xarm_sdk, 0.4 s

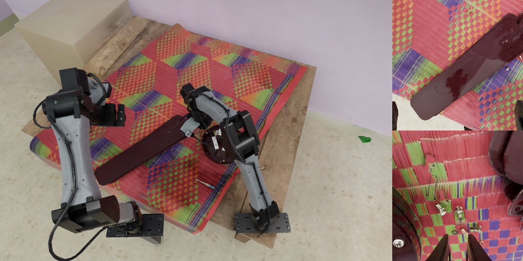R 418 -21 52, 13 -7 -99, 67 74 3, 16. L 281 286 325, 48 0 -87, -1 -100 -1, 98. Camera -149 -10 923, 53 1 -85, -1 -100 -2
right.set_servo_cartesian([418.4, -20.9, 52.4, 178.1, 8.3, 137.5])
right.set_gripper_position(143)
left.set_servo_cartesian([280.8, 286.2, 325.5, -179.3, -29.0, -0.8])
left.set_gripper_position(850)

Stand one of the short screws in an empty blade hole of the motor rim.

right.set_servo_cartesian([415.1, -16.6, 36.7, 180.5, 9.5, 141.3])
